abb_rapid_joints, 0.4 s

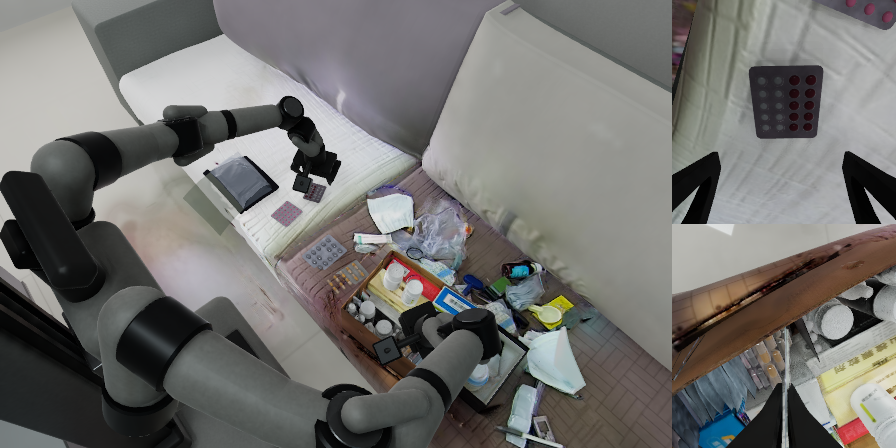R joints -68 60 -76 -77 -43 -61 -28, 393 -286 144, -2 25 -97, 26 94 23, 3. L joints -52 19 -40 -40 -65 -50 -55, 553 230 49, 7 5 -100, -50 87 0, 77. Camera 69 -431 1042, 36 43 -83, 77 -64 0
T_ROB_R: MoveAbsJ [-68.1,60.3,-75.6,-77.0,-43.5,-61.1,-28.3], vmax, fine, tool0;
T_ROB_R: g_MoveTo 2.9;
T_ROB_L: MoveAbsJ [-51.6,19.5,-39.9,-40.3,-64.8,-49.6,-55.2], vmax, fine, tool0;
T_ROB_L: g_MoveTo 77.4;

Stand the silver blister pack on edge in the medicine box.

T_ROB_R: MoveAbsJ [-61.5,59.3,-69.7,-80.3,-67.1,-63.2,-11.6], vmax, fine, tool0;
T_ROB_R: g_MoveTo 0.0;
T_ROB_L: g_MoveTo 78.0;
